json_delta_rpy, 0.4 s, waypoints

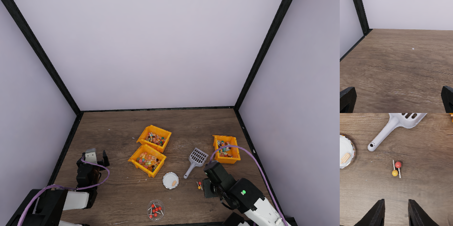R 165 -222 147, 42 10 -90, 8 -99 -7, 24. L 361 330 97, 95 20 -23, 20 -98 -5, 87. Camera -55 -30 873, 66 -5 -75, -5 -100 1

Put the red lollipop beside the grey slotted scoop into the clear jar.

{"right": {"position": {"x": 51.6, "y": 10.2, "z": -29.7}, "rotation": {"roll": -6.0, "pitch": 24.9, "yaw": 6.8}, "grip": 0.19}, "left": {"position": {"x": 0.0, "y": 0.2, "z": 0.0}, "rotation": {"roll": 0.0, "pitch": 0.0, "yaw": 0.1}}}
